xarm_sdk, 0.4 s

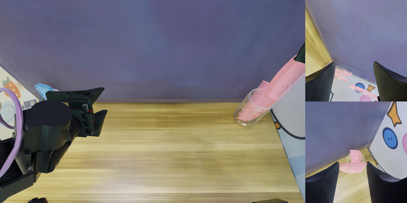R 311 -347 424, 82 -39 -42, -43 -90 1, 45. L 256 134 306, 90 -13 -42, 42 -1 91, 63. Camera 1 3 717, 53 0 -85, 0 -100 0
right.set_servo_cartesian([310.6, -347.0, 423.7, 178.9, -65.0, -24.5])
right.set_gripper_position(440)
left.set_servo_cartesian([256.0, 134.1, 306.2, 114.9, 2.5, 83.1])
left.set_gripper_position(619)

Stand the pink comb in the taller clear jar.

right.set_servo_cartesian([352.4, -370.7, 417.2, 179.6, -65.1, -26.2])
right.set_gripper_position(331)
left.set_servo_cartesian([256.1, 134.1, 306.1, 114.9, 2.5, 83.1])
left.set_gripper_position(630)
